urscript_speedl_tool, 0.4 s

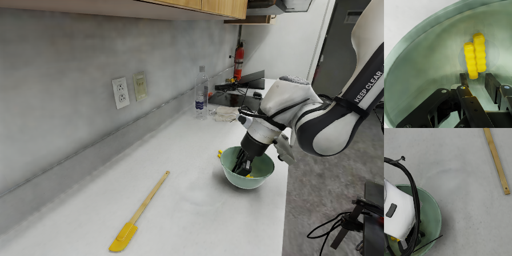R 152 433 492, -29 95 9, -23 2 -97, 28. Camera 456, 0 47 88, 100 -1 0

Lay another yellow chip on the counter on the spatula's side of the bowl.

speedl(in_tool([0.000, 0.000, 0.000, 0.00, 0.00, 0.00]), a=5)
rq_move(233)
